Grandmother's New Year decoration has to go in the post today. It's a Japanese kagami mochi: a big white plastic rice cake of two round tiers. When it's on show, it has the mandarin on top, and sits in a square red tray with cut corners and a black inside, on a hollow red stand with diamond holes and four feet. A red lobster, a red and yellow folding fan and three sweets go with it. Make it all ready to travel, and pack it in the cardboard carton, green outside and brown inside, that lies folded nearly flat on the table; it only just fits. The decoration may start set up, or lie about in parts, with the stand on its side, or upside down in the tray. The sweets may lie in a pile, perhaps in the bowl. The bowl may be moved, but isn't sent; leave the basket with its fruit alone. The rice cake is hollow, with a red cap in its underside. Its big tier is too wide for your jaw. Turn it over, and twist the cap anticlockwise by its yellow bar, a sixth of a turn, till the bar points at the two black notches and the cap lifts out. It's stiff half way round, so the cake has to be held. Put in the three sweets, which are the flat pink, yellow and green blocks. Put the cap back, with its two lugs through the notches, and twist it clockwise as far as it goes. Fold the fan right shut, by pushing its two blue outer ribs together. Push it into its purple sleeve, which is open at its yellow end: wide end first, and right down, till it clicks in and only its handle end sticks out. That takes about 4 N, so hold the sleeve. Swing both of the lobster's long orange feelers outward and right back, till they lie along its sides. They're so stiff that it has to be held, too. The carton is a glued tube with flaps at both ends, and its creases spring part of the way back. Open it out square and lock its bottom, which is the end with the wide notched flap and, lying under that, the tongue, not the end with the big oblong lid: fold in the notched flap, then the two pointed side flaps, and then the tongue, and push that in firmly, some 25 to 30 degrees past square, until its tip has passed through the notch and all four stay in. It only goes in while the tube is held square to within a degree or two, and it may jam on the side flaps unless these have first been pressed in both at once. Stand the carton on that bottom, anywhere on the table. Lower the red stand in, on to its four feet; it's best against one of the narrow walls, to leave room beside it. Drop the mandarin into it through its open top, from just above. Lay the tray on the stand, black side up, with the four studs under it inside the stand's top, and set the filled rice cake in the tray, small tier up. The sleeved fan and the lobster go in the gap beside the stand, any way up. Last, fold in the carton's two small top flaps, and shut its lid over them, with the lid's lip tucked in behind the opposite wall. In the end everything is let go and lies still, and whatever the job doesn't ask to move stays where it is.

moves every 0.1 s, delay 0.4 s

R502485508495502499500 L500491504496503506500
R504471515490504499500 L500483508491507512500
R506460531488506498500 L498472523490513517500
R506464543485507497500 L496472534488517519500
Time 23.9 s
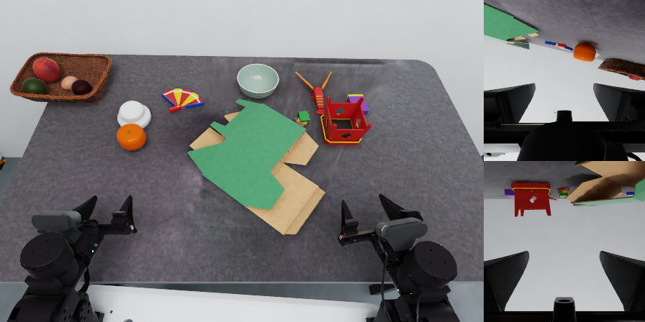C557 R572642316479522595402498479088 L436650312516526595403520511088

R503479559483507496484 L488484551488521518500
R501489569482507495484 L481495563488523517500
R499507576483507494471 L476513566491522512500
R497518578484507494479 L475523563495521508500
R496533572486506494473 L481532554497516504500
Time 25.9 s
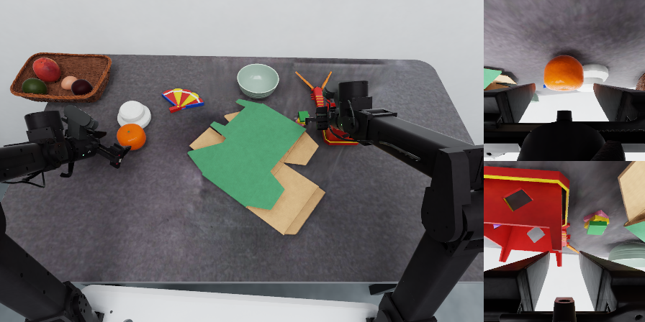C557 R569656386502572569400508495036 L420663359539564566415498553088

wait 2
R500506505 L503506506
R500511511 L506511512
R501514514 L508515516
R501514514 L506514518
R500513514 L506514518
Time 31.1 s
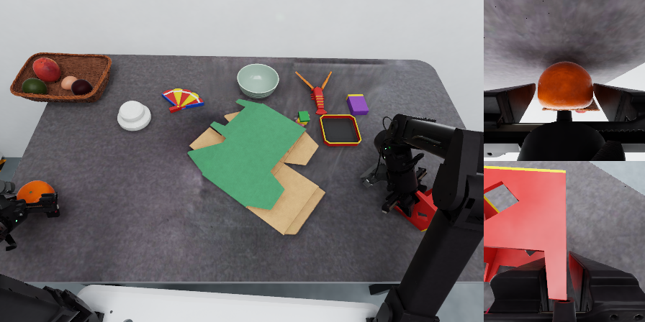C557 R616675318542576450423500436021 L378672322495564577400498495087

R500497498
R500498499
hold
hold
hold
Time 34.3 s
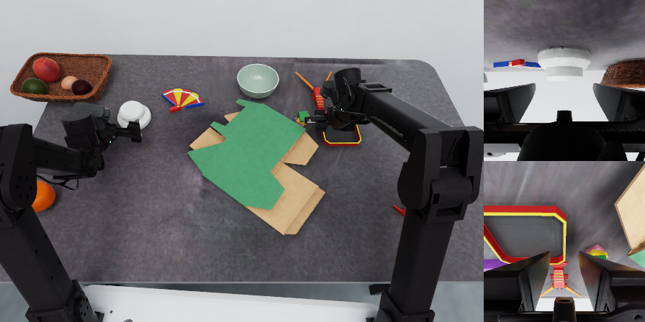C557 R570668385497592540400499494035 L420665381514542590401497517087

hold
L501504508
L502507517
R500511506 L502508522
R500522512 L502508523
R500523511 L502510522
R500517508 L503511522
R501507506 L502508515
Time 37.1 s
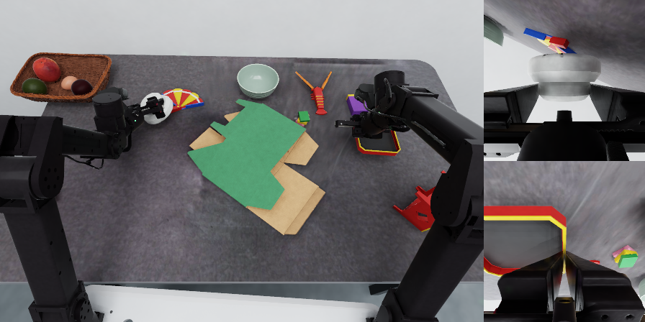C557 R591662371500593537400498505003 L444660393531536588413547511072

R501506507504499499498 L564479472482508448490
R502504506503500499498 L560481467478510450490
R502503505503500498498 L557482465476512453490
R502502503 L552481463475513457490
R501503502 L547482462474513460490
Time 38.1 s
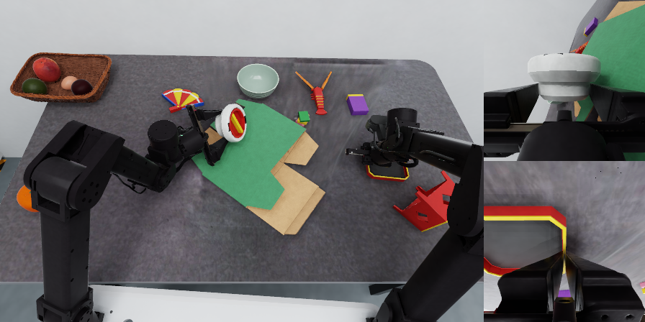C557 R599676363503591541400499508003 L497647368577506564530584455072

R504500499 L521484471481512481490
R504500499 L511488482489507488490
R502500499 L503490493497503494490
L498493499
L498493500
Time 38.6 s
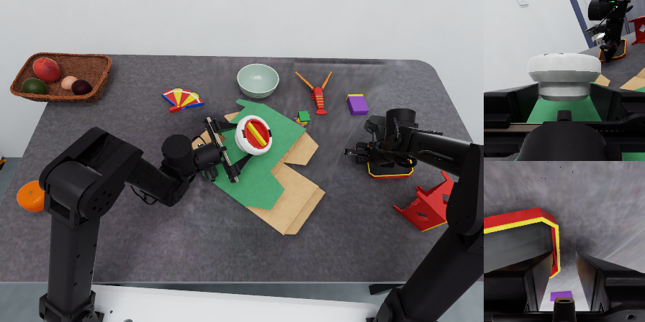C557 R597677363501591541400498508029 L510642355588498548544546423072

L498493500
L498494500
L498495500
L499496500
L500497500
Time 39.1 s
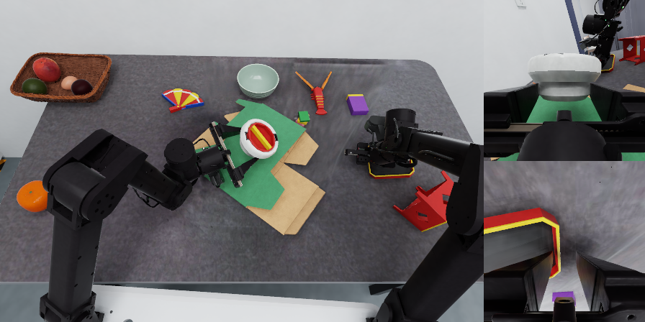C557 R598677363502591540400499508029 L512641352589496544543536417072

L500498500
hold
hold
hold
R500498500
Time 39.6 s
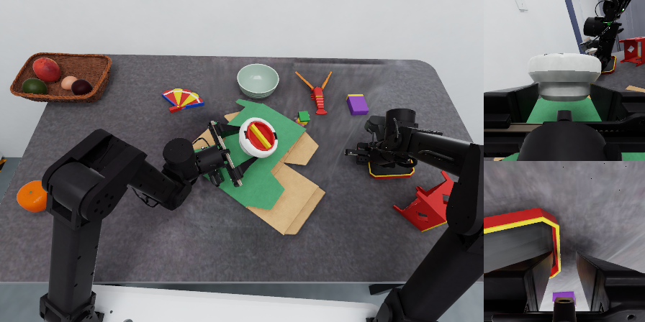C557 R598677363503591540400499508029 L512640352589494545543537418072

R500496500
R494480501500497501500
R488465501500495502500
R475454506501490503500
R466451510502486504500
R453450509500480505500
R445449506499477506500
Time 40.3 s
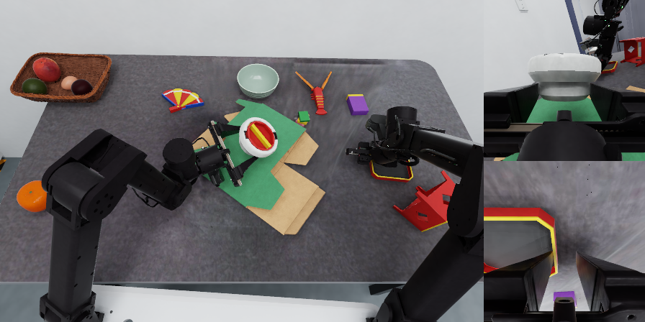C557 R598674362503592538400500508029 L512640352589494545544537418072

R436447500499474507500
R430447495498472507500
R427450487498470508500
R426454481498470508500
R430460475497471508500
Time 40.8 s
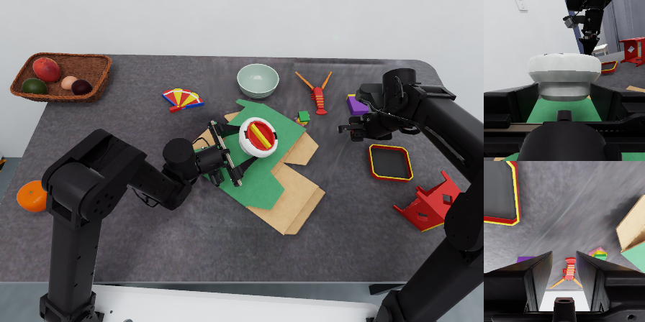C557 R579650366488592537402494484029 L512640352589494545544537418072

R433465472498472508500
R439475471498475507500
R444482473498478507500
R452499481498483506500
R458511488498487505500
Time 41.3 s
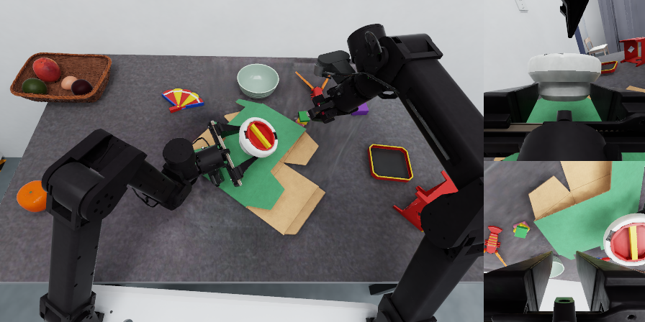C557 R545628360465591523419484443029 L512640352589494545544537418072

R474509497500492503500
R487501502501496503500
R495496503502498504500
R495496502502498504500
R495496502502498503500
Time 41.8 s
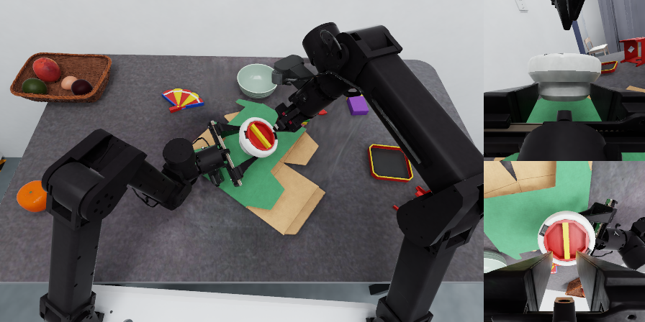C557 R523627350456590507438476425029 L512640352589494545544537418072

R495494502502498503500
R496495501502499503500
R497498500
R499499500
R499499500
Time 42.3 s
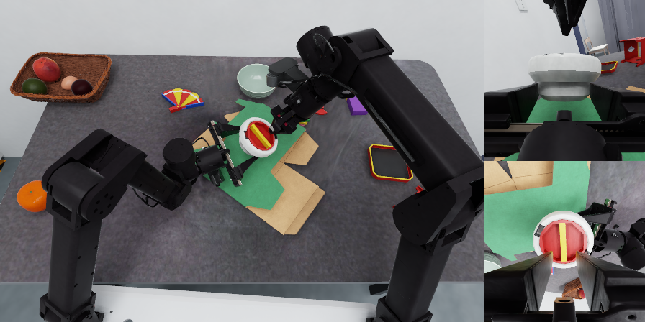C557 R521627350455589507439475424029 L512640352589494545544537418072

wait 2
R494509501
R489519502
R487523503
R488521504
R491517505
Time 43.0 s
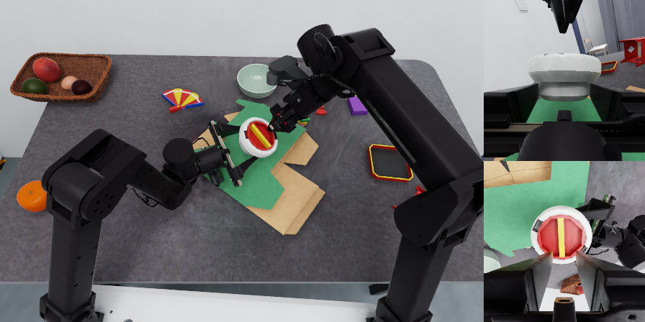C557 R520627350453588508441475423029 L512640352589494545544537418072

R494514505
R498509504500501499471
R500506502500501499471
R501504502500501499484
R501503502
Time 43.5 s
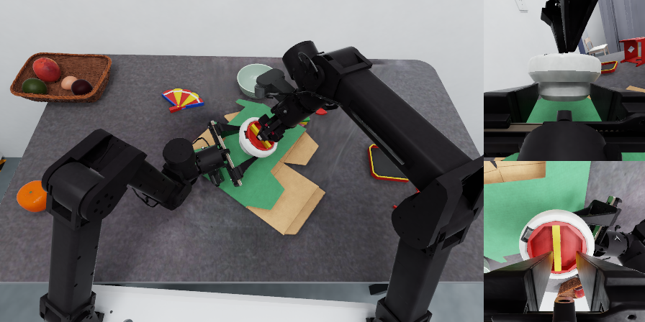C557 R515635351452588507442475423029 L512640352589494545544537418072

R501502501
R501502501
R501502501506490498500
R500502501511479496500
R500502500515472495500
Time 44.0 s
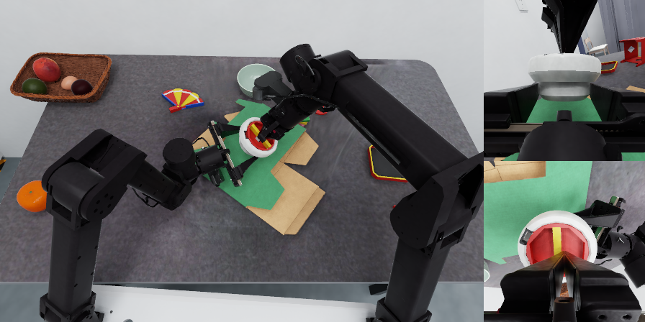C557 R514637351452588508442475423000 L512640352589494545544537418072

R501501500516469495500
R501501500517469495500
R501501500517469495500
R502501500517469495500
R502501500517469495500
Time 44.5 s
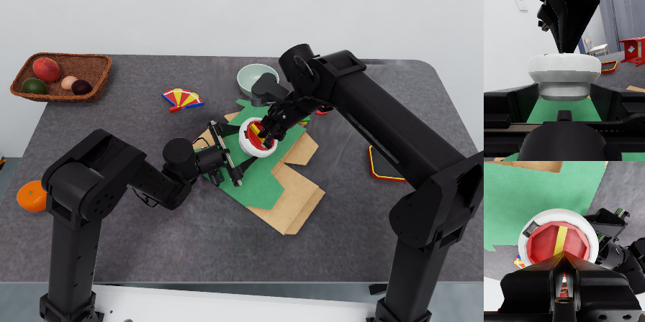C557 R514636351453588508462488409000 L512640352589494545544537418072

R502501501517469495500
R502501501517469496500
R503500501511480497500
R503499500505491498500
R504496500501500499500
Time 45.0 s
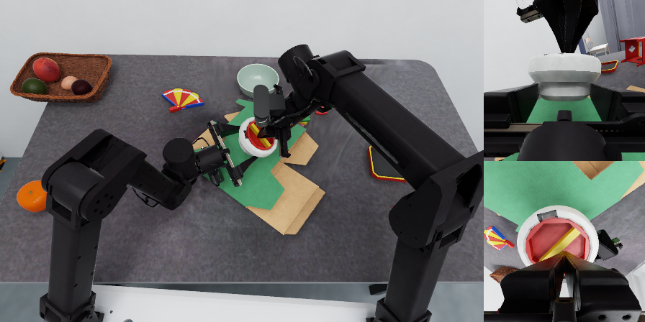C557 R512636350454589508509513401000 L511640352589494545544537418072

R506494500499503500500
R508491500498505500500
R509489499497506500500
R511482495497504500500
R514475493
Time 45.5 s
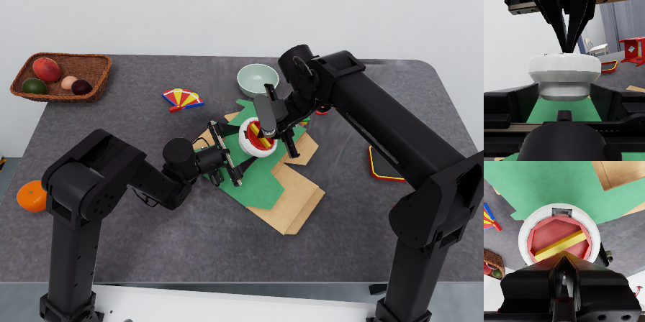C557 R512636350455589508530524408000 L512640352589494545543537418072

R511482494
R505493494
R500500495
R500500496
R500500496
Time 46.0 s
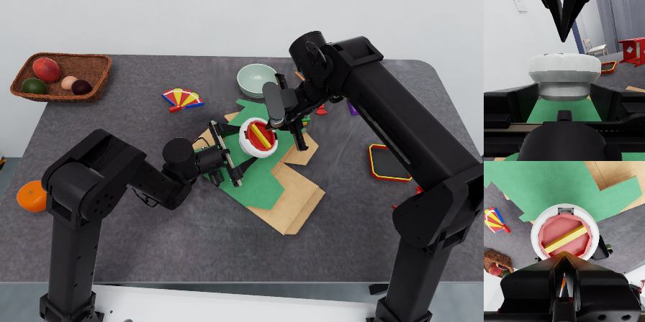C557 R518627350455589511524523406000 L512639351590494544543537418072

R499500497
R499500498
hold
hold
hold
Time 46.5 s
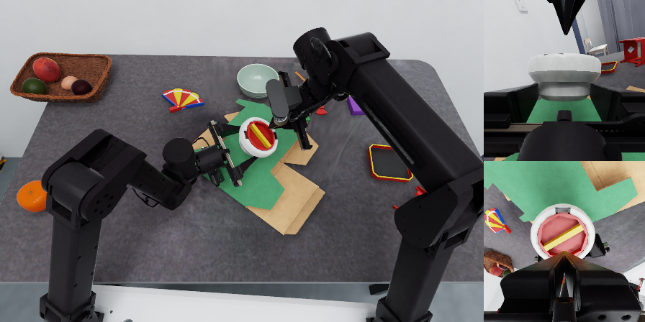C557 R518627350456589510524522406000 L512640352589494544543537418072

hold
R500503502493513502516
R499505504486526504516
R498507504479539506525
R497508503475546507516
R496508503474549507512
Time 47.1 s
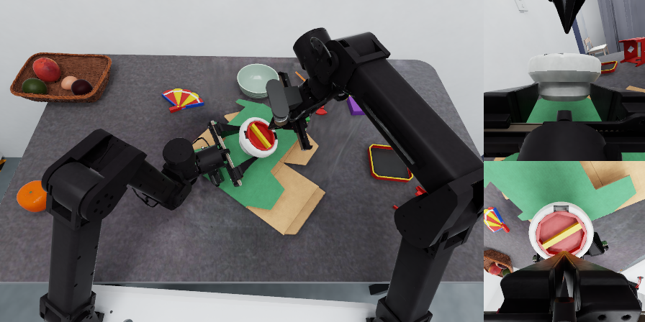C557 R518627349455589509523521405002 L512640352589494544543537418072

R495508503474549506505
R494510504482535504500
R493513504490522503500
R493513505496510501500
R493511505500504500500
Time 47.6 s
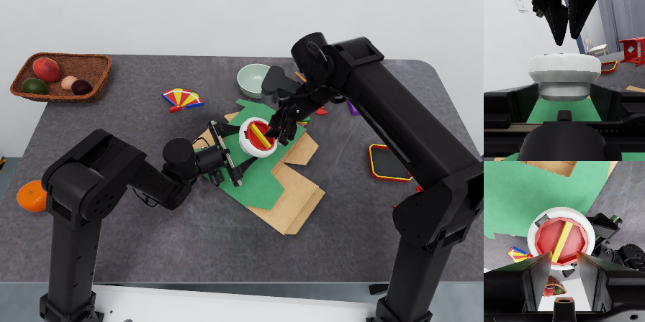C557 R518631351453588507462487408032 L512640352589494544543537418072

R495508505
R497507505
R498504504
R500503504
R501502504501502499467
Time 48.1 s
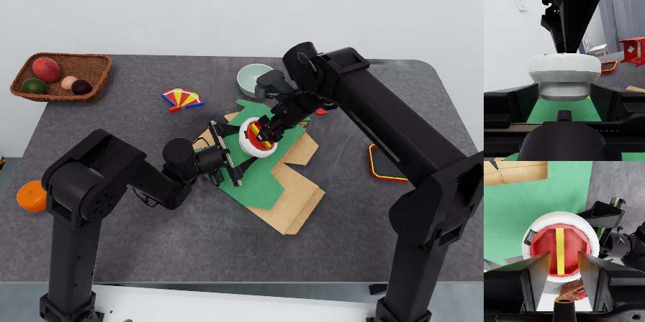C557 R515637351452588506442474423033 L512640352589494544543537418072

R501501503501501499467
R501501503501501499481
R498500500500500500492
R499500501501500500492
R499500501501500500492
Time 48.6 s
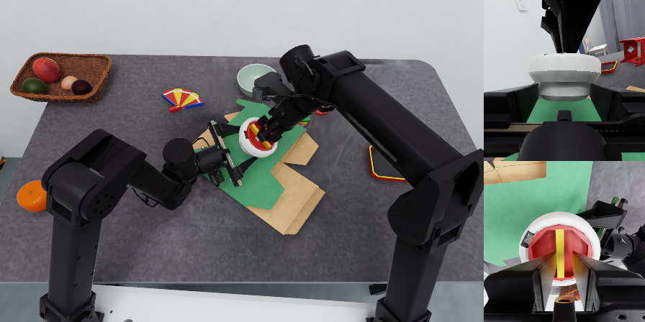C557 R515638352453588507441474423014 L512640352589494544543537418072

hold
hold
hold
hold
R500500500505491499492
R500500501510482498492
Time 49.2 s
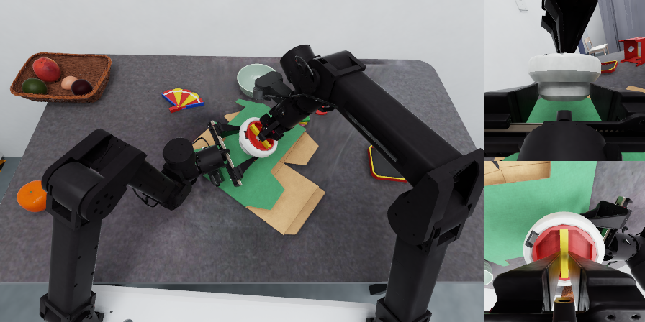C557 R515638353453588508441475424008 L512640352589494545543537418072

R501500501513476497492
R501500500514474496492
R501500500514474496492
R501500500514474496492
R501500499514473496492
R501500499514473496492
R501500499514473496492
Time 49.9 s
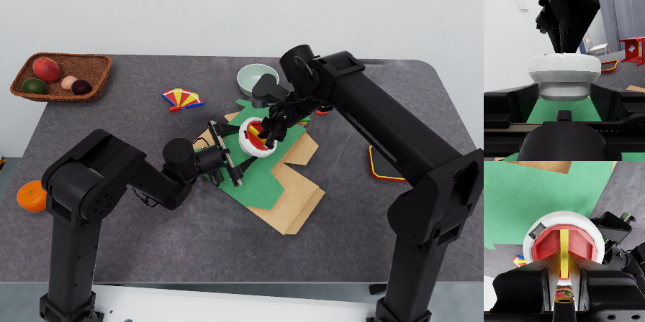C557 R514638353454588508464490407009 L511640352589494545544537418072

R501500499514474496492
R501501499514474496492
R501501499514473496492
R502499499509482498492
R502499498504492499492
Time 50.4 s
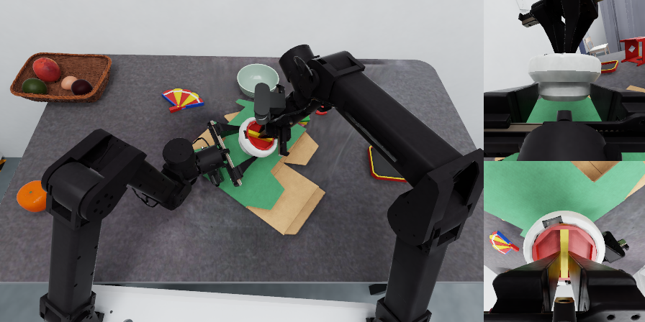C557 R513637352455589509507514401009 L511640352589494545544537418072

R503497498500499500492
R504495498498501500492
R507491497497502500492
R508489496497504501492
R512482496497503501492 L499505501
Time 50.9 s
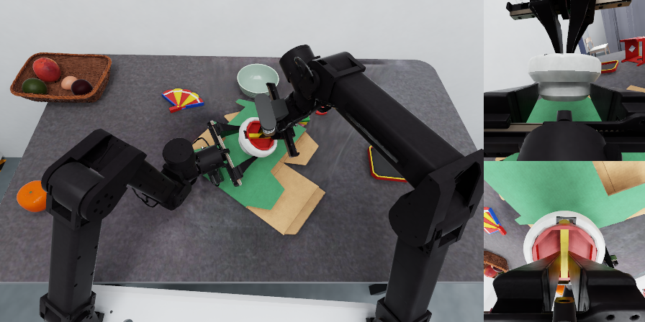C557 R513637352455589510528525407008 L511640352589494545544538418072

R516474496 L499504502
R512480496 L499503502
R507493496 L499502501
R503499496 L499501501
R502499498
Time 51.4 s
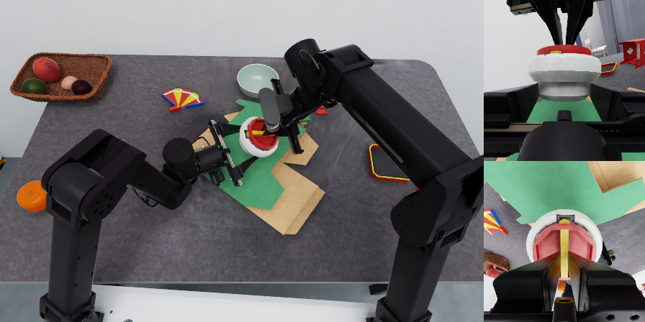C557 R516630351455589510524523406008 L512639351590493544543538418072

R502499498
R502499498
R502499499
hold
hold
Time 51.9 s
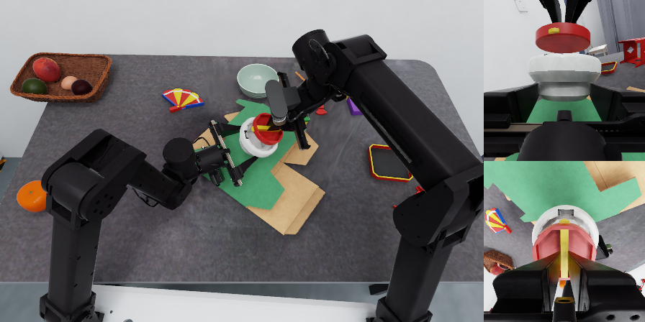C557 R517629351455589510524523406009 L512639352589494544543537418072

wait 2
R514504509495507498492
R528508517490514497492
R544522523485523495492
R550532522482527493492
R558541522481530491492
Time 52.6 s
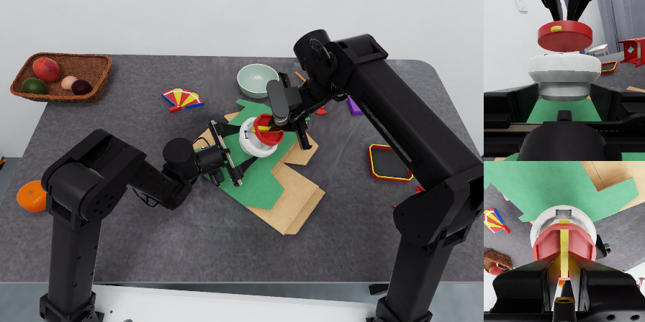C557 R518628351455589509524522405009 L512639352589494544543537418072

R564547521480532490492
R574556516480534486492
R579563512481535482492
R564562505488525478492
R548559502495515475492
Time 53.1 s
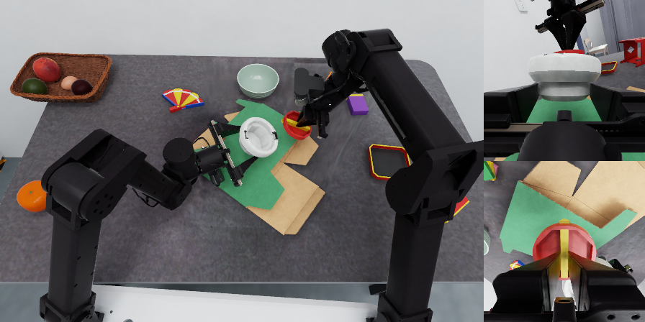C557 R540641363464593503488499401009 L512639352589494544543537418072

R518542504502503480492
R499530507506497486492
R495520505504496493492
R499513504503499497492
R504510503
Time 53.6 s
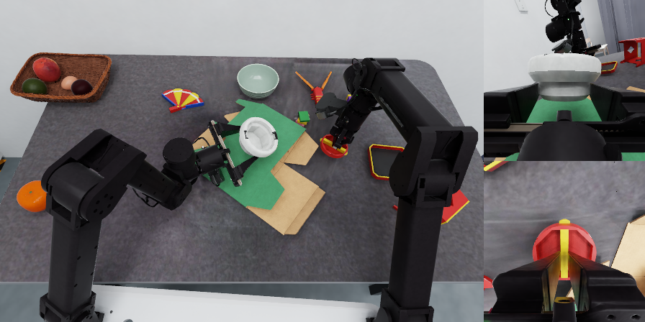C557 R571668366493599493448490415009 L512639352589494544543537418072

R504509501
R503507501
R503508500
R503507500
R503505499
